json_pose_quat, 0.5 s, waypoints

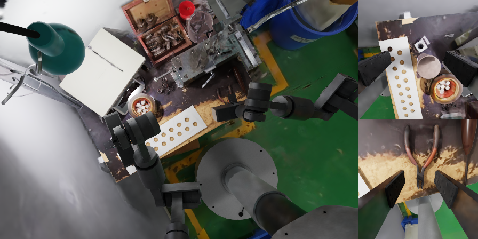R 434 -56 39, 17 -5 -98, -29 -96 0, 48. L 520 368 131, 5 25 -97, 99 -12 3, 92. Camera 454 157 1025, 3 -1 -100, -49 -87 0
{"right": {"position": [0.434, -0.056, 0.039], "rotation": [0.014, 0.985, -0.146, 0.088], "gripper": 0.048}, "left": {"position": [0.520, 0.368, 0.131], "rotation": [0.075, -0.740, -0.661, -0.103], "gripper": 0.092}}

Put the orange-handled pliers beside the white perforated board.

{"left": {"position": [0.543, 0.340, 0.130], "rotation": [0.004, -0.708, -0.706, 0.000]}}
